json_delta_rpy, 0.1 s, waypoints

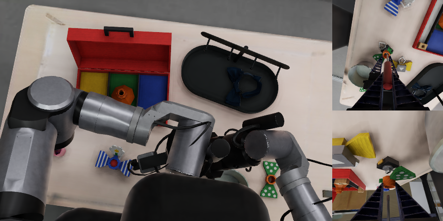R 216 -35 62, -15 60 -79, -97 -24 1, 27. L 219 -22 180, -4 6 -100, 93 37 -1, 18. Camera 137 10 1222, 18 2 -98, 14 -99 0

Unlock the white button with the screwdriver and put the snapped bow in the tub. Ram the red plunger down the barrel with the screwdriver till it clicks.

{"right": {"position": {"x": -14.3, "y": -29.7, "z": 28.1}, "rotation": {"roll": -0.8, "pitch": -0.1, "yaw": -12.2}, "grip": 0.00}, "left": {"position": {"x": -10.7, "y": 48.4, "z": -1.8}, "rotation": {"roll": -1.2, "pitch": -0.4, "yaw": -7.8}, "grip": 0.00}}
